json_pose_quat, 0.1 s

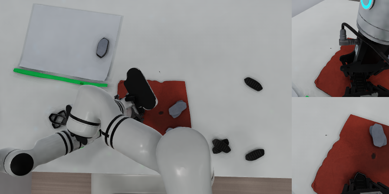R 313 -46 26, 7 -10 -99, -86 -51 -1, 29. L 298 -20 22, 35 -59 -73, -86 -51 0, 29. Camera 282 -191 843, 9 14 -99, 3 -99 -14
{"right": {"position": [0.313, -0.046, 0.026], "rotation": [0.027, 0.867, -0.496, 0.053], "gripper": 0.029}, "left": {"position": [0.298, -0.020, 0.022], "rotation": [0.181, 0.808, -0.461, 0.318], "gripper": 0.029}}

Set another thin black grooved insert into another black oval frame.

{"right": {"gripper": 0.036}, "left": {"position": [0.297, -0.019, 0.020], "rotation": [0.181, 0.809, -0.463, 0.315], "gripper": 0.019}}
